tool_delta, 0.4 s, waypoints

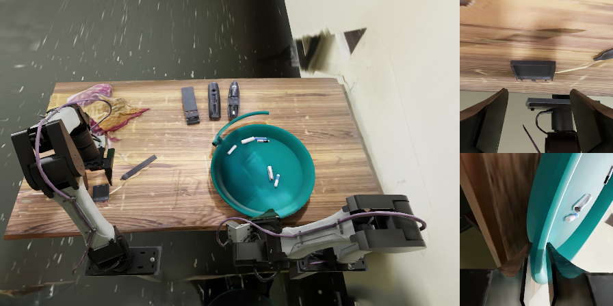R 142 841 254, -9 64 76, -8 -77 64, 16. L -417 836 356, 6 95 -31, 98 1 19, 73. Camera 876, 2 87 49, 100 -2 0

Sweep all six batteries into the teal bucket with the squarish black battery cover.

R507497500501503502485 L499501488500502500501
